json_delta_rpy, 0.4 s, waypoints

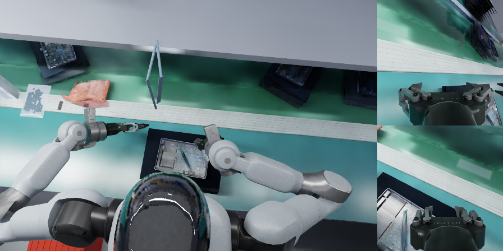R 346 -73 129, 46 17 -87, 43 -90 4, 53. L 385 193 91, 41 -69 -60, -17 -71 69, 102. Camera 13 -27 1228, 32 2 -95, 10 -100 1

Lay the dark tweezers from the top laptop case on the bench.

{"right": {"position": {"x": -49.8, "y": 40.2, "z": -6.2}, "rotation": {"roll": -4.4, "pitch": 11.4, "yaw": 4.0}, "grip": 0.37}, "left": {"position": {"x": -41.7, "y": -3.6, "z": -19.0}, "rotation": {"roll": -9.3, "pitch": 12.1, "yaw": -5.8}}}
